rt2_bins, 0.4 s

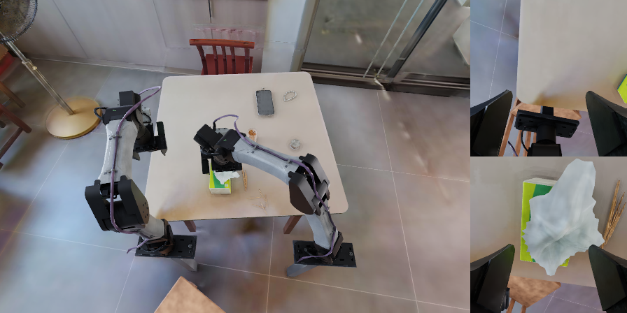R 263 99 100, 36 15 -92, 19 -98 -9, 87. L 276 345 176, 28 8 -96, 26 -97 0, 86. Camera -163 19 920, 51 3 -86, 5 -100 -1

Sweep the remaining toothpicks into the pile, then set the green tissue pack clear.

0 123 132 115 122 132 131 0 128 129 128 128 128 128 1
